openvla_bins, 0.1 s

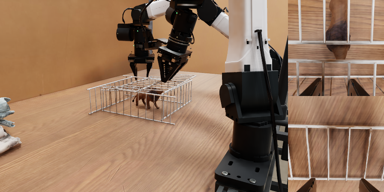R -9 -77 1077, 1 95 32, 100 2 -7, 41. L 67 -54 787, -26 88 41, 50 -24 83, 27. Camera 243, 0 -97 -24

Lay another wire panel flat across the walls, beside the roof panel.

128 129 128 128 128 128 117 128 128 128 128 128 128 41
